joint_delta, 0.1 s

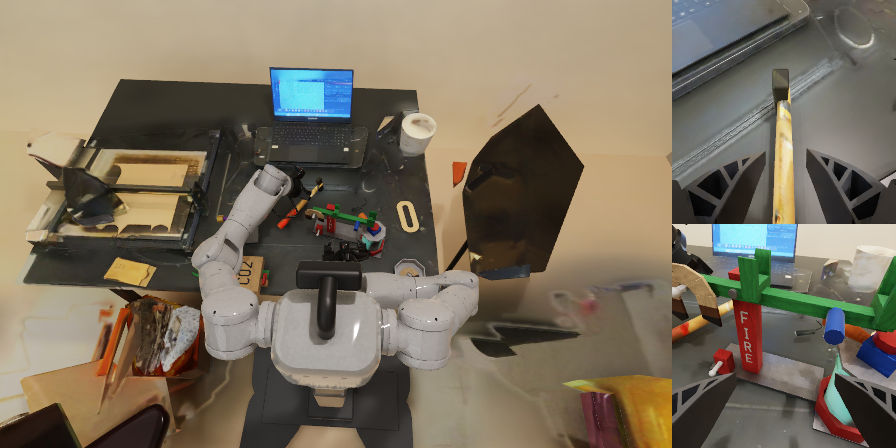R joints -49 -54 -4 -124 66 2 -89, 378 -34 139, 89 3 -46, 7 -100 7, 78. L joints 39 -63 -40 -61 -31 49 -25, 625 129 93, 47 -36 -81, -61 -79 1, 41. Camera -198 -22 1261, 50 2 -86, 5 -100 1

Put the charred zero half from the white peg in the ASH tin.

R454456534537450515497501 L500500500500500500500499
